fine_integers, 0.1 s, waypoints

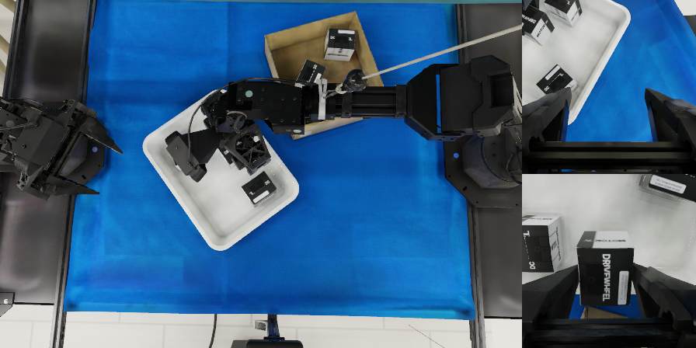R -7 78 107, -8 8 -99, 78 62 -1, 47. L -81 283 225, -28 -64 -72, -91 40 0, 70. Camera -199 18 877, 18 1 -98, 3 -100 -1
-748,7755,10659,-13176,-27346,-624,4728,-8136,28291,22463,13335,-20475,5400,7020

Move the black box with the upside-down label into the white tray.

-936,8361,8496,-13179,-27263,-985,4312,-8102,28334,22410,13320,-20560,5349,7020
